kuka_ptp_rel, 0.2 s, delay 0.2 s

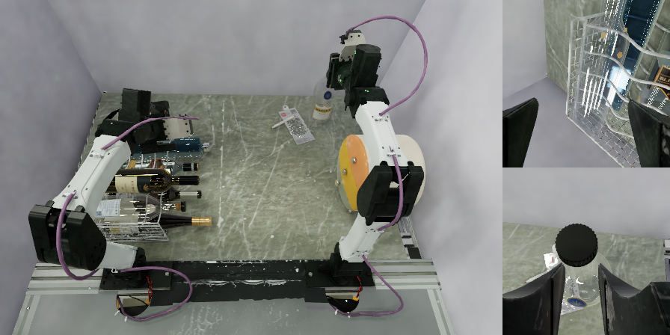R joints 0 102 99 -15 -6 -5, 540 -288 310, 95 11 -31, 13 -99 4, 30. L joints -11 80 72 -38 1 75, 386 266 222, 68 -14 -72, -73 -14 -67, 87. Camera -189 1 931, 52 -4 -85, -1 -100 4

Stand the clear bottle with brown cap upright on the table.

R: PTP_REL {A1 0.78, A2 2.73, A3 2.99, A4 -0.62, A5 5.79, A6 2.15}
R: GRIP(0.0)
L: PTP_REL {A1 0.42, A2 0.07, A3 -2.23, A4 2.10, A5 -1.25, A6 1.53}
